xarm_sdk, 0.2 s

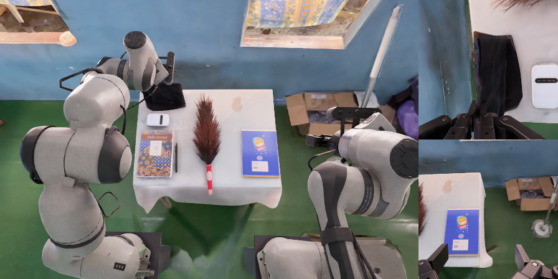R 350 -363 395, 47 -1 -88, -2 -100 0, 88. L 694 225 161, 21 -1 -98, -98 6 -21, 9. Camera 43 -11 1151, 36 0 -93, 3 -100 1
right.set_servo_cartesian([350.5, -363.4, 394.7, 179.8, -28.1, -0.8])
right.set_gripper_position(850)
left.set_servo_cartesian([694.0, 225.1, 161.1, -168.0, 0.0, -93.6])
left.set_gripper_position(89)

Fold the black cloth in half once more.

left.set_servo_cartesian([714.0, 225.5, 140.9, -168.0, 0.1, -91.0])
left.set_gripper_position(0)
